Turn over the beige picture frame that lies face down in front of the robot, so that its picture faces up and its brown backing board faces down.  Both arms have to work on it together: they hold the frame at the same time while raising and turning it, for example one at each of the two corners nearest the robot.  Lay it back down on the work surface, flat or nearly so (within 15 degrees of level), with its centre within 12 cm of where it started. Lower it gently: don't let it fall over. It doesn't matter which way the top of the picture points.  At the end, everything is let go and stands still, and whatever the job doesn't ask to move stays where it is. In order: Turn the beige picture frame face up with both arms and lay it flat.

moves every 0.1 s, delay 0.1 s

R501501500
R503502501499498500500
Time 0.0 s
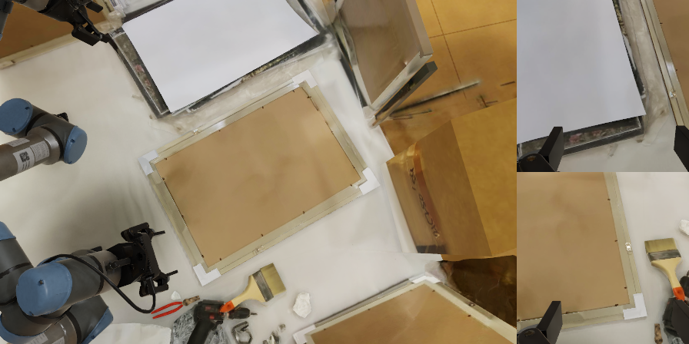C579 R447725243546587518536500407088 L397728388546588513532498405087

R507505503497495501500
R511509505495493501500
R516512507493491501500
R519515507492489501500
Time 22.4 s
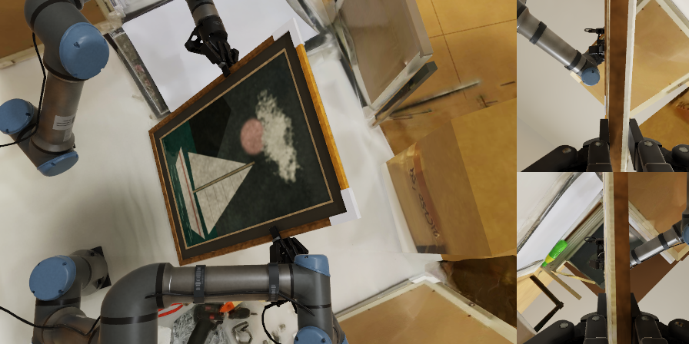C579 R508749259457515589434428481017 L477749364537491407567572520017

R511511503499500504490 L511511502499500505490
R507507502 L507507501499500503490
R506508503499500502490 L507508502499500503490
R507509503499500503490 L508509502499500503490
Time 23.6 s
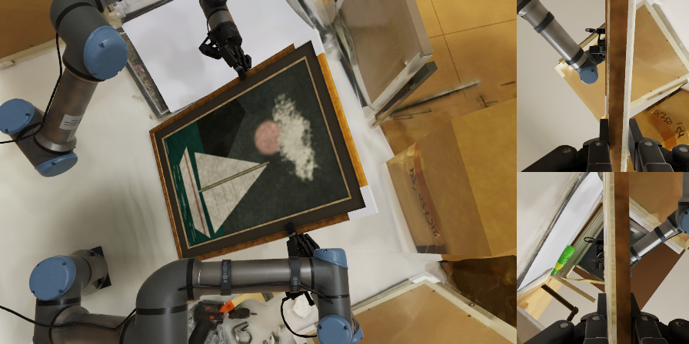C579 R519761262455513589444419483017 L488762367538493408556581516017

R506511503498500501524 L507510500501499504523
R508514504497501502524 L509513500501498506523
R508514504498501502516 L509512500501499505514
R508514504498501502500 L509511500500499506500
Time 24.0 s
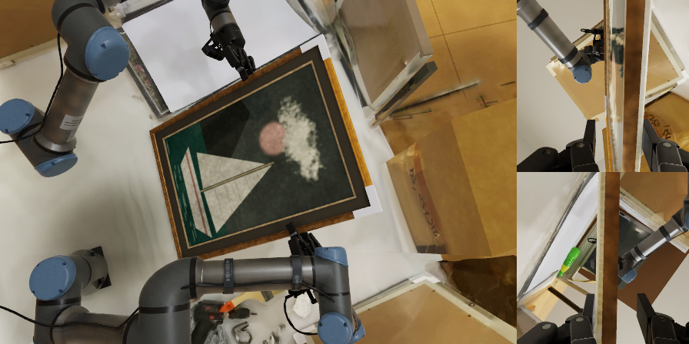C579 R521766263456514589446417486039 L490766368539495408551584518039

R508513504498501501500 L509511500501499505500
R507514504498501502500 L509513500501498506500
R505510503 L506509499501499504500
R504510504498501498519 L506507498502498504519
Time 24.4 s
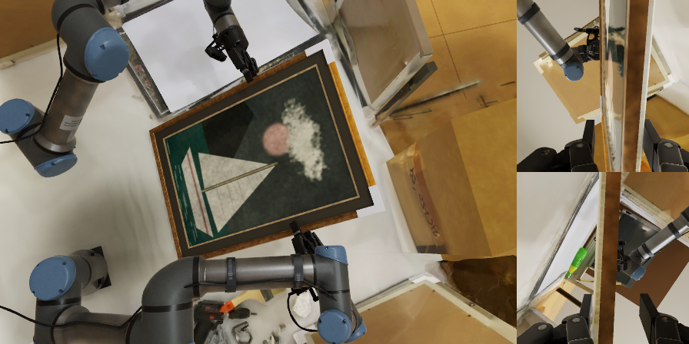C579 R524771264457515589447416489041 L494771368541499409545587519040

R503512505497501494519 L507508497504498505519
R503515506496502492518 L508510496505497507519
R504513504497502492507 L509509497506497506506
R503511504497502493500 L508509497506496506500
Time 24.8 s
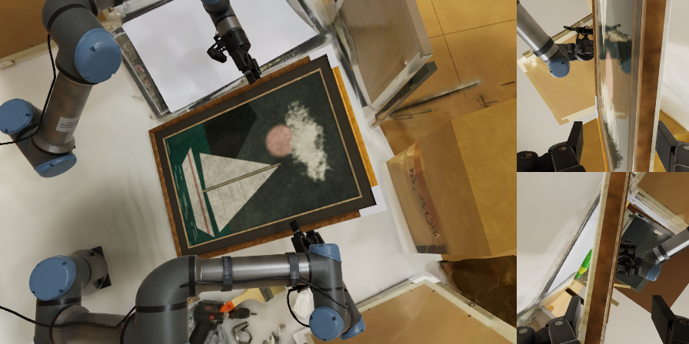C579 R525776266460521589442419493060 L496775368544506410538589525059

R503512505497501493515 L508509497506497505515
R502513505496501493515 L507509496505497506515
R502514505496501492515 L508511495506497506514
R502513504496501492500 L507511496506497506500
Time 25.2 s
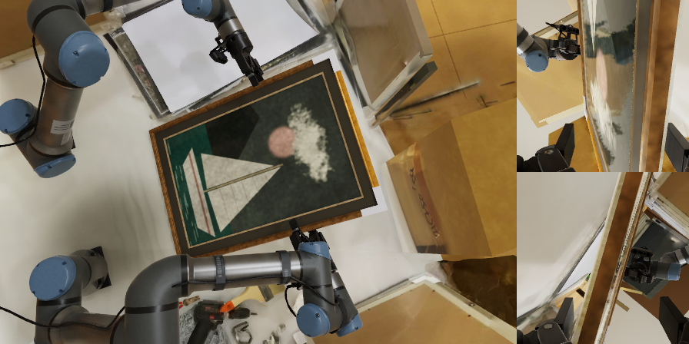C579 R527782267464529589434425497073 L499779367547516413530589533073

R502513505496501492500 L507511496506497506500
R500508504497500495500 L505506496504498504500
R500508504497500495511 L505507496504498504512
R501509504496500495511 L506508496505498503512
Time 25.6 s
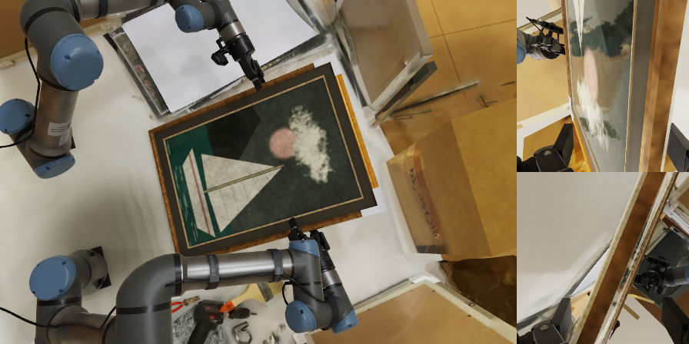C579 R527787268467535588428430501075 L501783367549525416523589540074

R501514505495501493511 L507512496506498505511
R502513503495501493500 L506513496506498506500
R501513504495501493500 L506512496506498506500
R501509504496500495500 L505510496504498504500
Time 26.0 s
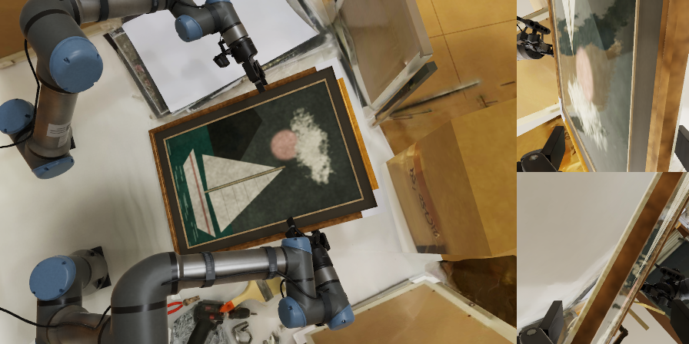C579 R528792269471543586423436506086 L504787366549534420517587547086

R502509504496501497500 L505512496504498504500
R503510504495502499500 L505514497505498504500
R504513504493503499500 L505518497506498506500
R504513504492503499500 L505517497506498506500
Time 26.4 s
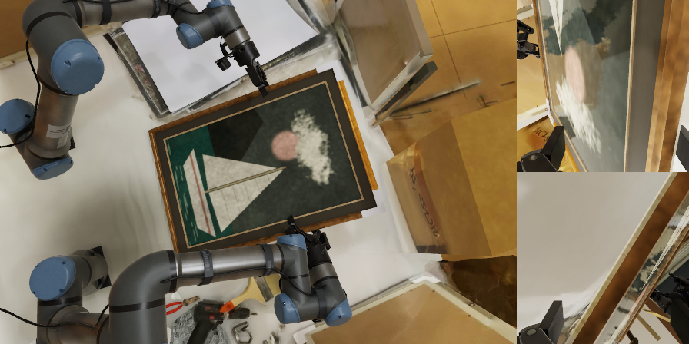C579 R529797270474549583421439512086 L506792366549542424510584553086

R505512504492503499500 L506517497506498506500
R503507503495503499500 L505511498505499504500
R503507503495503500500 L504511498505499504500
R503508503494504500500 L504512498505499504500
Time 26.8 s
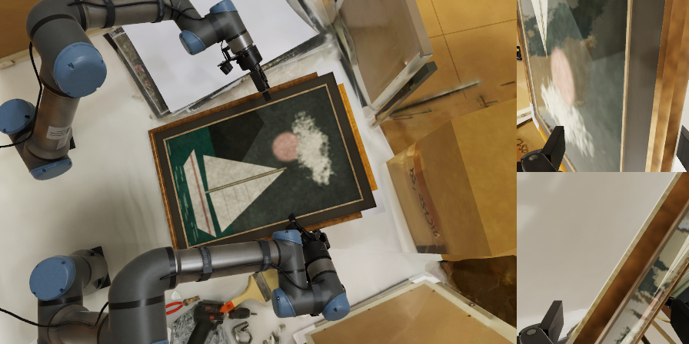C579 R530802270478556580422441520086 L507797366548550428504581559086

R505511503492505501500 L505517498506498505500
R504512502492505501500 L505517498507498505500
R504509502493504501500 L504515499506498505500
R504510502493504501500 L504515499506499505500
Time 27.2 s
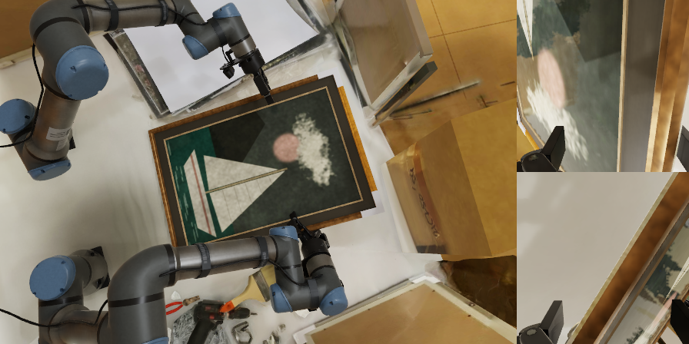C579 R532807271482563575424442530086 L509802365547558433498576565086

R504510502493505501500 L503516500506499505500
R505511502492505501500 L504517499506499505500
R504512502492505502500 L504516500506498505500
R504509503493504501500 L504514499505499504500
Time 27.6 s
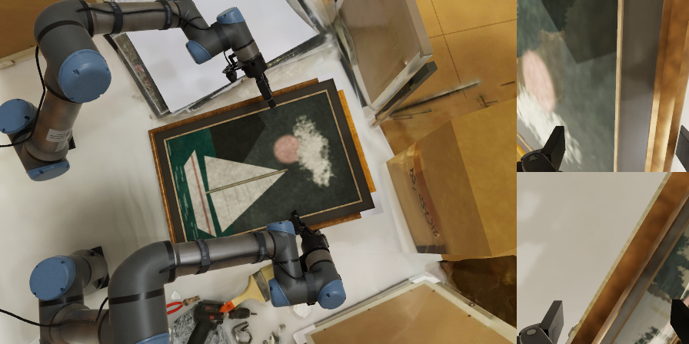C579 R533812271485570570427444540086 L510808366544566439492571570086

R504509503494505502500 L503513499505499504500
R503509502494506502500 L502512499504500504500
R503509502495506503500 L502512499504499504500
R503509502495506503500 L502511499504500503500
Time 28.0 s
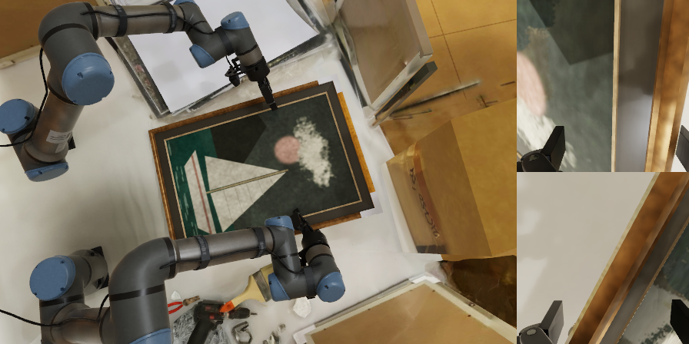C579 R534815272487575565432446549086 L510813366541572444487566574086

R503507503496505502500 L502511499504499503500
R503506503496504502500 L501509499503500503500
R502505502496504502500 L501508499502499503500
R503505502496504503500 L501507499502500502500
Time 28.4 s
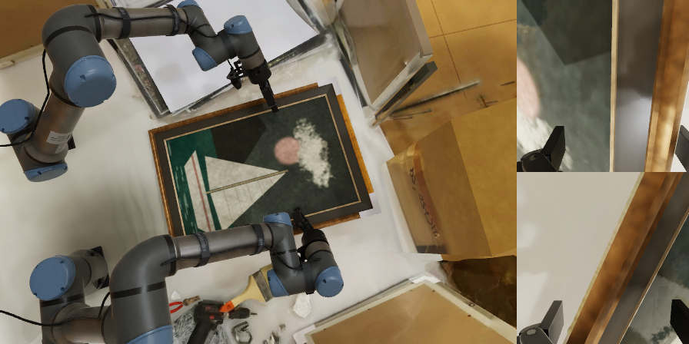C579 R535818272489578562437446556086 L511816366538576447484562577086

R503504502496504502500 L501507499502500502500
R503504502497503502500 L501506499503500502500
R502503502497503501500 L501506499
R502503502498503502500 L501505499502500502500
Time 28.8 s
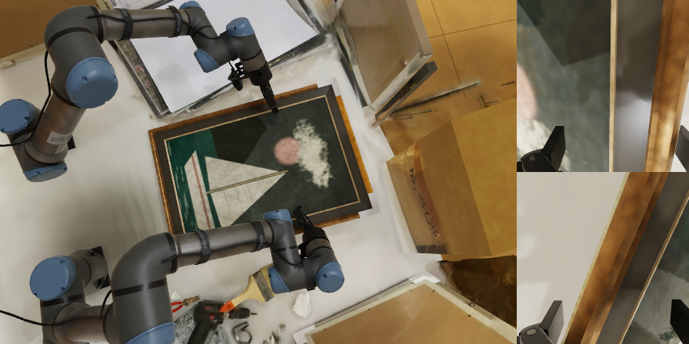C579 R536820272489580558442447562086 L511819366537578450482559579086

R502502502498503501500 L501505499
R501501502498502501500 L501504499502500501500
R501502502498502501500 L501504499
R501501502 L501504498502500501500
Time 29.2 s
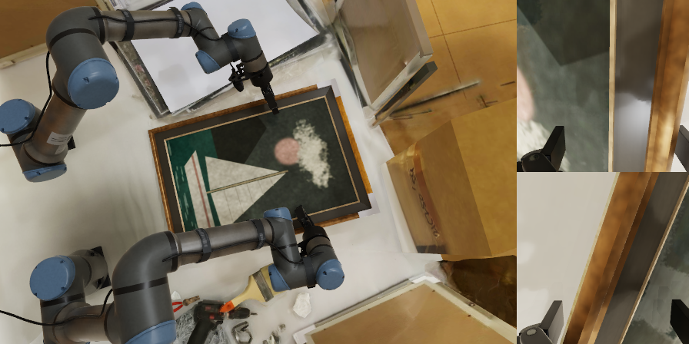C579 R537822273490582556445448565086 L511820367536580451481557580086

R501500502499502501500 L501503498
R501500501498502501500 L500503498501500502500
R502501501497503502500 L500502499
R502500501497503502500 L500503499502500502500
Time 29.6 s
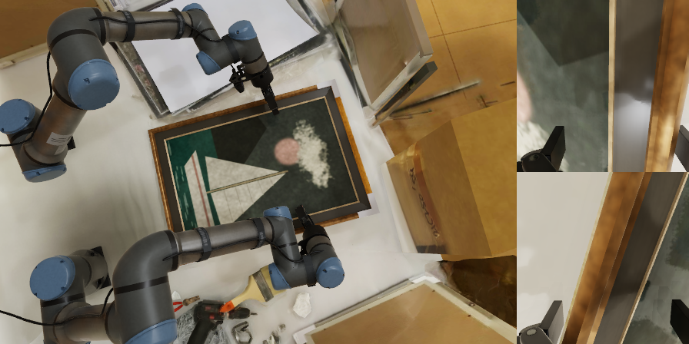C579 R537823273490583555447448568086 L511821367534581453480556581086

R503500502497504502500 L500503500
R502501502497504502500 L500503499503500502500
R502500502497504502500 L500503499
R502500502498503502500 L500504499502500502500
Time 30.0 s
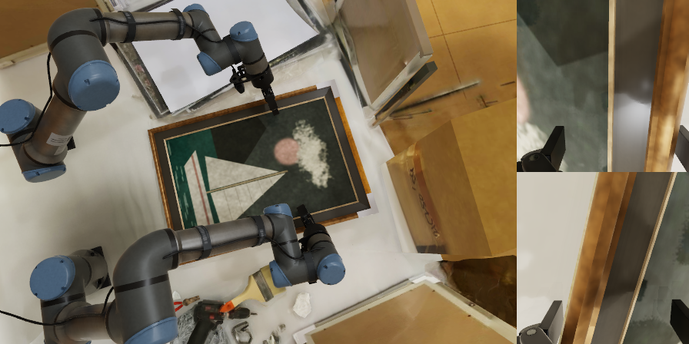C579 R538823273490585552452450572086 L511822367533583455479553582086

R502501502498503502500 L500503499502500501500
R502501501498503502500 L501503499
R501500501498502501500 L501502499
hold
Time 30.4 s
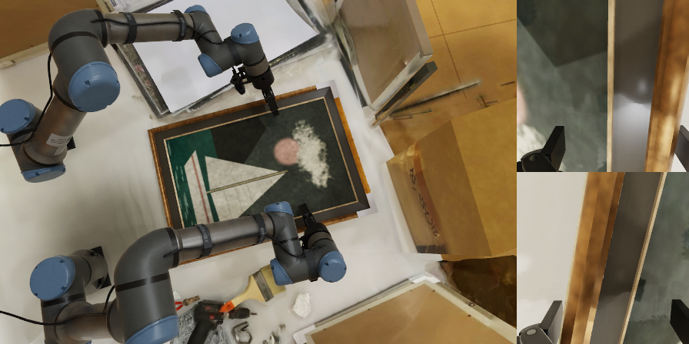C579 R538824273490586550457451575086 L511823367532584457479551583086

R501498502
R501498502
R501498502
R500499502
R500499502
hold
R502500501498504502500 L500501500502500502500
R503501501496507504500 L499502501503500503500
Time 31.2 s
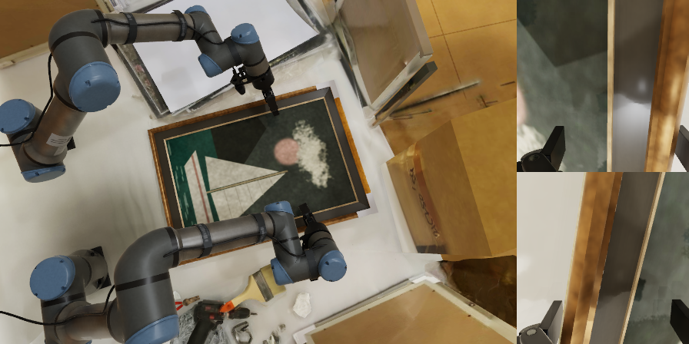C579 R538824273490586550457451576086 L511824367532584457478551583086

R505501501494510505500 L498503502504500503500
R504501500495509505500 L498503502503500503500
R504501499496508505500 L498502503502500502500
R504500498497506504500 L499501503501500502500
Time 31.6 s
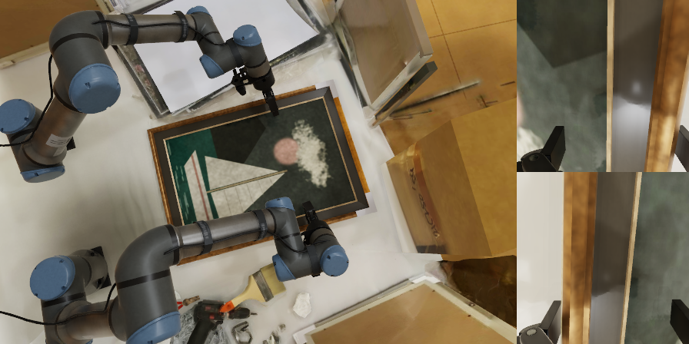C579 R540824273490589545469454583086 L511824368529587460477546585086

R503500497498504502500 L498501504
R502499497 L498500505
R502496495 L498496507
R502492493 L497492508
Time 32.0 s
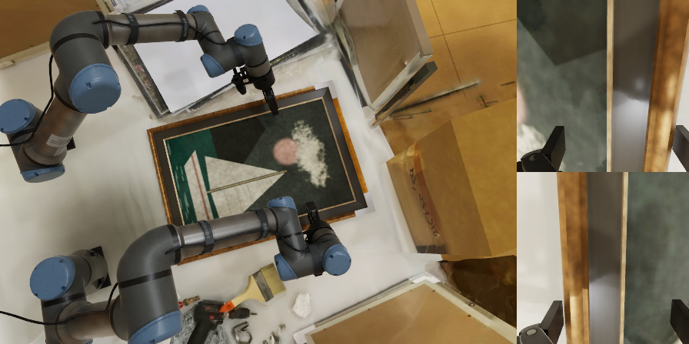C579 R541824272489589544474455585086 L510825369527588461476546586086

R501477489 L495476510
R500463487 L493462511
R493449484 L488449506
R487446484 L483446500
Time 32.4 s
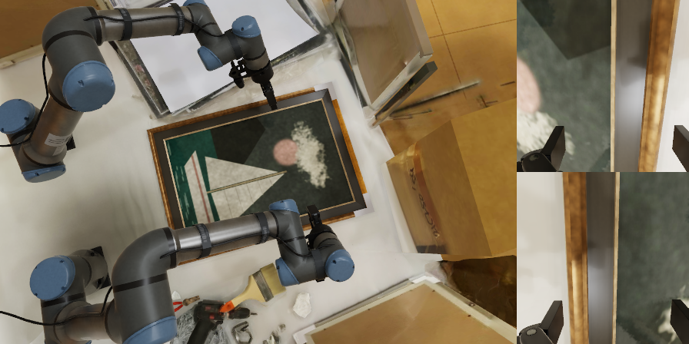C579 R541816268489589544474455586086 L508816372527588461476546586086

R482450485 L480450495
R484458488 L481457494
R487469491 L486468495
R490476493 L489475496
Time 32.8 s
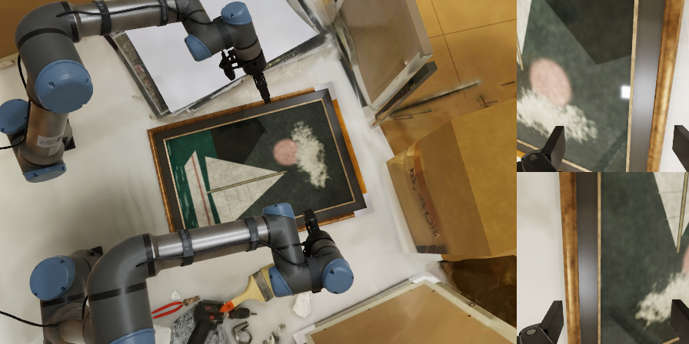C579 R535799263490589544474455585086 L502800370527588461476546586086

R494487496 L494487499
R497494498 L497494500
L499499501
hold
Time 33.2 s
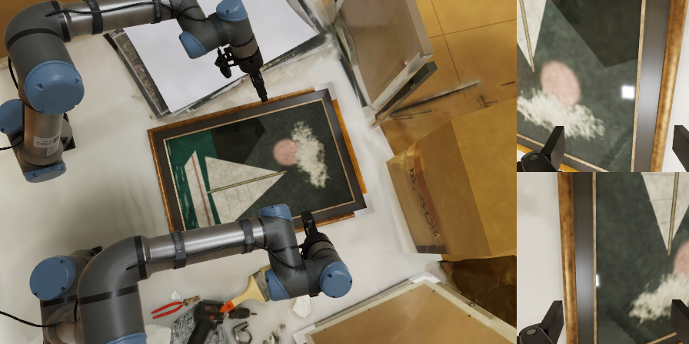C579 R534795262490589544474455585086 L500795369528588461476546586086

hold
hold
hold
hold
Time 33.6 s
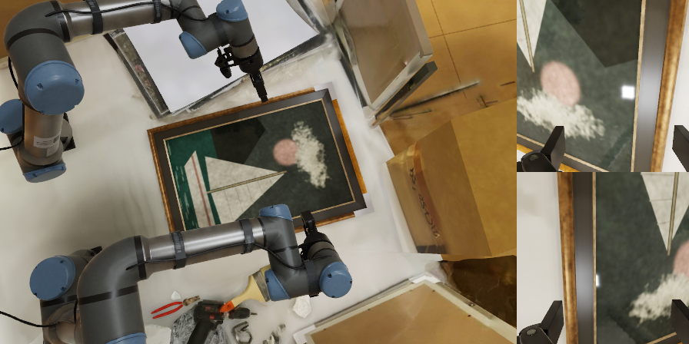C579 R534794262490589544474455585086 L500795369527588461476546586086

hold
hold
hold
hold
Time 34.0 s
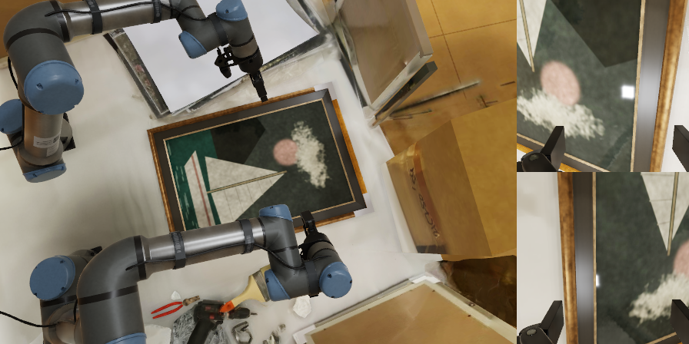C579 R534794262490589544474455585086 L500795369528588461476546586086

hold
hold
hold
hold
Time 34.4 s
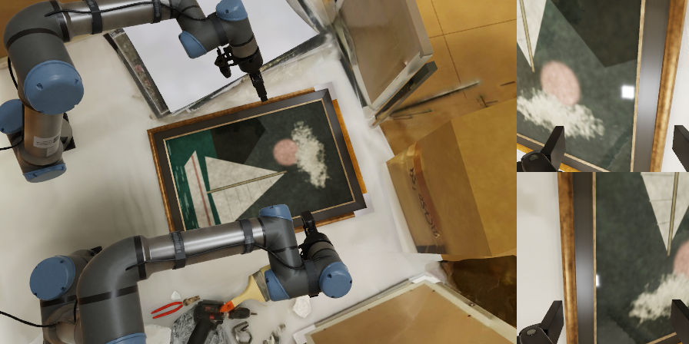C579 R533794262490589544474455585086 L500795369528588461476546586086

done
